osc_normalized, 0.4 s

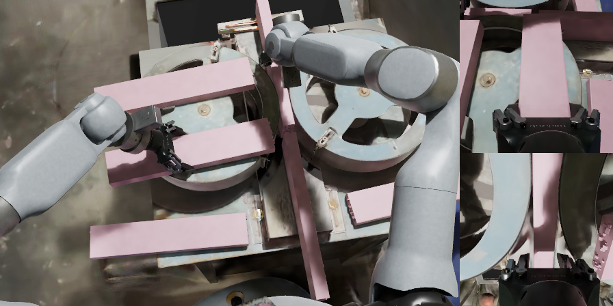R 671 -298 104, 37 -9 -93, 18 98 -2, 48. L 480 -1 150, -10 -53 -85, -99 13 3, 83. Camera 98 28 1255, 30 -10 -95, -33 -94 0

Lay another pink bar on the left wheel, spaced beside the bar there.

[-0.007, 0.005, -0.015, 0.004, 0.001, 0.000, 0.06, -0.003, -0.003, -0.046, 0.000, 0.000, 0.000, 0.17]
